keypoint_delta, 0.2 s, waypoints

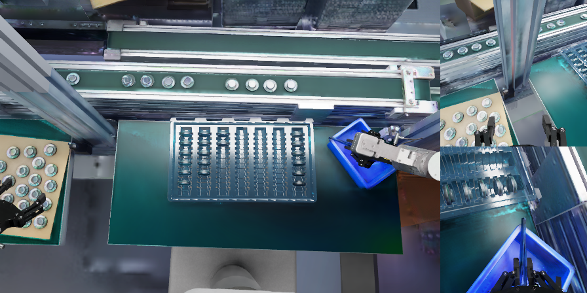R 329 926 220, -49 78 38, 28 -27 92, 10. L -394 761 82, 30 61 74, 93 0 -37, 70. Camera 961, 0 97 23, 100 0 0

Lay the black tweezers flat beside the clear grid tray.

R501488497502496509496502490
